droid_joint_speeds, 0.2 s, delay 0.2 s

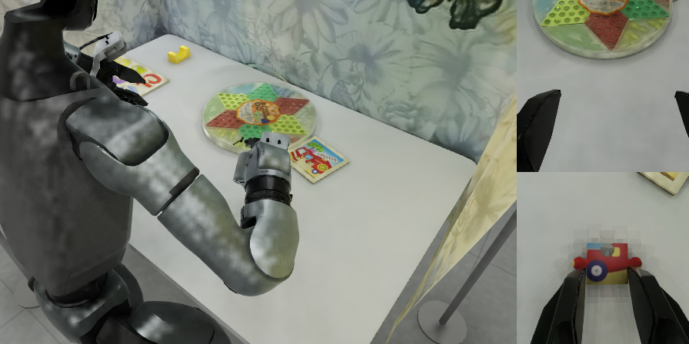R joints -23 -52 16 -29 78 61 -29, 253 -147 35, 53 21 -82, 36 -93 0, 28. L joints -3 39 34 -51 -17 75 -57, 234 187 127, 65 -48 -58, -59 -81 1, 81. Camera -156 -451 579, 55 46 -70, 64 -77 0

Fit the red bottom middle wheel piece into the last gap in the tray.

[-0.53, 0.56, 0.04, 0.73, 0.22, -0.13, -0.77, 0.71, 0.00, 0.00, 0.00, 0.00, 0.00, 0.00, 0.00, 0.00]
